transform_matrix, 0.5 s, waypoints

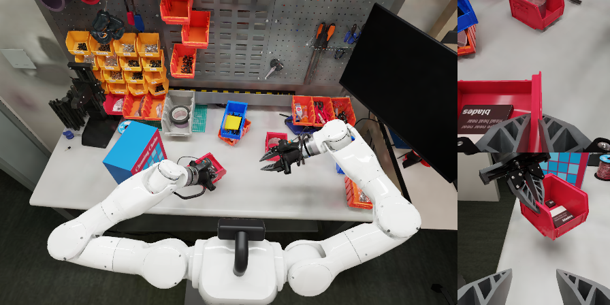R 383 -105 246, -7 82 -57, 100 7 -2, 35. L 373 90 166, 46 -54 -71, -77 -63 -2, 2. Camera -161 41 1122, 56 0 -83, 3 -100 3
right matrix: -0.025 0.997 -0.073 0.383 0.572 0.075 0.817 -0.105 0.820 -0.021 -0.572 0.246; gripper: 0.035
left matrix: 0.437 -0.774 0.459 0.373 -0.557 -0.633 -0.538 0.090 0.706 -0.020 -0.708 0.166; gripper: 0.002

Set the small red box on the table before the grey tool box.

right matrix: -0.025 0.997 -0.072 0.383 0.573 0.073 0.816 -0.105 0.819 -0.021 -0.573 0.245; gripper: 0.036
left matrix: 0.651 -0.372 0.662 0.434 -0.278 -0.928 -0.248 0.188 0.706 -0.023 -0.708 0.118; gripper: 0.000
